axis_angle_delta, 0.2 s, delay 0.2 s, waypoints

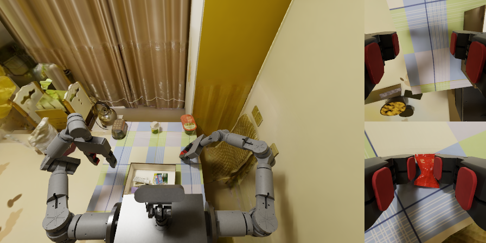R 568 -111 495, 23 42 -88, 88 -47 0, 41. L 400 429 668, -1 0 -100, -20 -98 0, 106. Camera -122 -49 1695, 66 -4 -75, -2 -100 3

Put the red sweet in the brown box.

right position: 0.3 0.2 -0.2; rotation: -0.15 -0.62 0.77 0.2; gripper: 2.1
left position: 0.0 0.0 0.0; rotation: -0.60 0.28 -0.75 1.0; gripper: 10.6
